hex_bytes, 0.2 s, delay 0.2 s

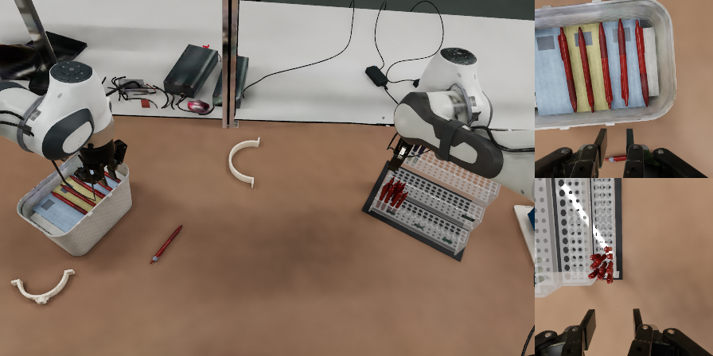R 413 832 652, -1 100 0, -49 0 -87, 44. L -320 873 583, -4 100 4, 60 0 80, 24. Camera 1097, 7 82 57, 100 -9 0

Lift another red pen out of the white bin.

80080080080080080080B8577FF81180C80D7E6BBA
